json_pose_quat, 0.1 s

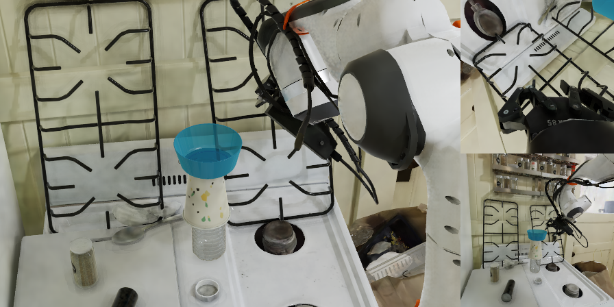R 722 -45 240, 69 22 -69, 39 68 62, 65. Camera -376 403 1006, 77 -25 -59, -31 -95 0
{"arm": {"position": [0.722, -0.045, 0.240], "rotation": [0.311, 0.316, 0.862, 0.244], "gripper": 0.065}}

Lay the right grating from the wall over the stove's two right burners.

{"arm": {"position": [0.735, -0.042, 0.232], "rotation": [0.315, 0.315, 0.862, 0.242]}}
